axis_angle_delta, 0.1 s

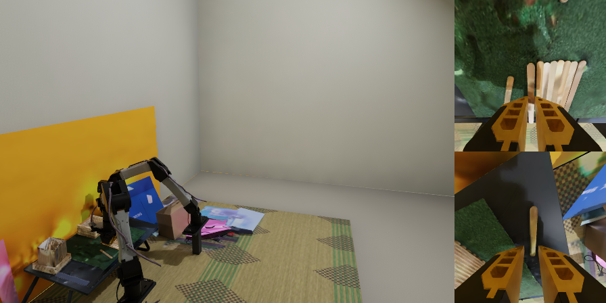R 440 -178 57, 11 -3 -99, -37 -93 -1, 20. L 305 62 41, 12 -3 -99, -2 -100 2, 8. Camera -665 1167 855, 30 -92 -25, -95 -31 0

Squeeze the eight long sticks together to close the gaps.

right position: 0.0 -0.1 -0.9; rotation: -0.18 0.58 -0.80 0.3; gripper: 2.0
left position: 0.1 0.0 -0.5; rotation: -0.65 -0.76 0.00 0.4; gripper: 0.5
